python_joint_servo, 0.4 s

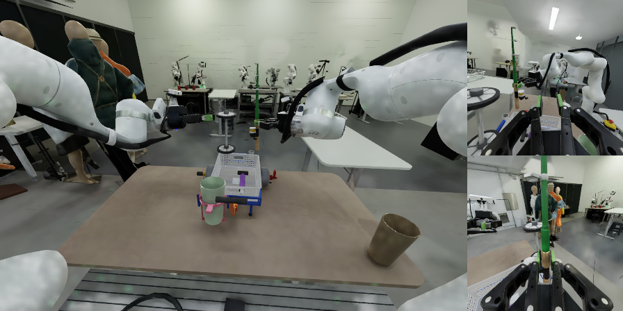R joints -2 9 19 -109 108 138 -121, 691 -100 329, 54 83 -12, 83 -55 -4, 21. L joints 30 7 -36 -114 -94 92 107, 550 94 386, -4 -99 10, -97 6 25, 35. Camera -102 -27 571, 88 4 -47, 6 -100 1
right.servo_j([-0.029, 0.155, 0.327, -1.909, 1.889, 2.414, -2.107])
right.gripper.move(0.021)
left.servo_j([0.518, 0.122, -0.629, -1.988, -1.637, 1.605, 1.866])
left.gripper.move(0.035)

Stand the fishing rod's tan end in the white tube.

right.servo_j([0.016, 0.267, 0.341, -1.817, 2.208, 2.505, -2.414])
right.gripper.move(0.000)
left.servo_j([0.519, 0.114, -0.627, -1.993, -1.641, 1.603, 1.866])
